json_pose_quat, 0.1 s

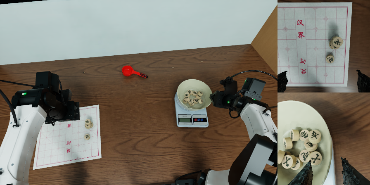R 352 -386 127, 64 11 -76, -12 -96 -24, 33. L 305 252 192, 22 3 -98, 3 -100 -2, 70. Camera 23 -15 813, 50 -3 -87, -10 -99 -2
{"right": {"position": [0.352, -0.386, 0.127], "rotation": [0.095, -0.932, 0.099, -0.336], "gripper": 0.033}, "left": {"position": [0.305, 0.252, 0.192], "rotation": [0.012, -0.994, -0.016, -0.110], "gripper": 0.070}}

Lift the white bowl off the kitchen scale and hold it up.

{"right": {"position": [0.356, -0.389, 0.130], "rotation": [0.095, -0.930, 0.105, -0.339], "gripper": 0.032}, "left": {"position": [0.311, 0.253, 0.198], "rotation": [0.004, -0.993, -0.025, -0.119]}}
